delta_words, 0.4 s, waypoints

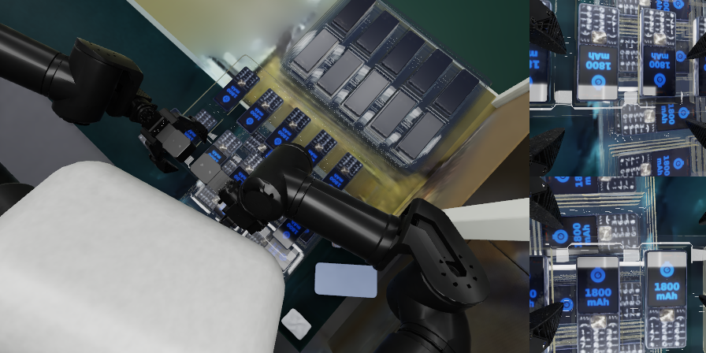R -55 824 77, -8 99 13, 69 -4 72, 90. L -188 825 196, 26 94 -21, -69 2 -73, 90. Camera 891, 0 99 17, 100 0 0

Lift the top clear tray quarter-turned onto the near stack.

R down 1 tipaway 1 tipleft 2 open 2 L right 2 up 24 away 5 tipaway 1 tipright 1 open 2
